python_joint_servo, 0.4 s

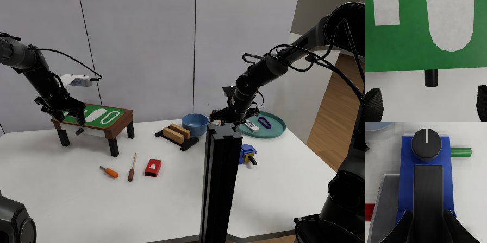R joints 20 100 -55 -23 25 36, 376 -204 106, 43 1 -90, 5 -100 1, 20. L joints 8 112 -83 -12 52 39, 443 312 155, 30 -15 -94, -45 -89 0, 74. Camera -224 70 498, 85 -16 -50, -18 -98 0
right.servo_j([0.355, 1.750, -0.953, -0.404, 0.428, 0.629])
right.gripper.move(0.020)
left.servo_j([0.136, 1.960, -1.457, -0.216, 0.902, 0.683])
left.gripper.move(0.074)

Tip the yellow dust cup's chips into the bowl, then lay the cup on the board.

right.servo_j([0.396, 1.746, -1.007, -0.472, 0.536, 0.852])
right.gripper.move(0.000)
left.servo_j([0.042, 1.834, -1.215, -0.250, 0.713, 0.673])
left.gripper.move(0.071)
